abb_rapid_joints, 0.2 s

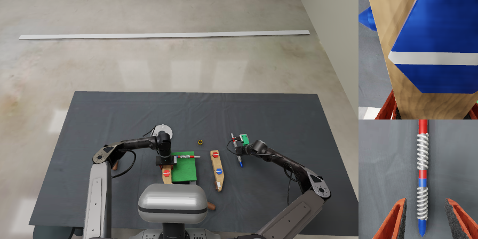R joints 24 120 -72 -29 -63 46, 476 -372 83, 33 5 -94, 14 -99 0, 39. L joints -28 166 -85 -1 89 -84, 371 59 111, -26 -1 -96, 4 -100 0, 46. Camera 52 -24 1212, 50 1 -87, -1 -100 -2
T_ROB_R: MoveAbsJ [23.7,120.2,-72.3,-28.5,-62.9,45.6], vmax, fine, tool0;
T_ROB_R: g_MoveTo 38.6;
T_ROB_L: MoveAbsJ [-28.3,166.2,-84.8,-1.2,89.0,-84.0], vmax, fine, tool0;
T_ROB_L: g_MoveTo 46.1;

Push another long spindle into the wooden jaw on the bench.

T_ROB_R: MoveAbsJ [23.7,120.2,-72.3,-28.5,-63.0,45.6], vmax, fine, tool0;
T_ROB_R: g_MoveTo 38.9;
T_ROB_L: MoveAbsJ [-28.1,166.2,-85.0,-0.8,88.7,-83.8], vmax, fine, tool0;
T_ROB_L: g_MoveTo 1.8;
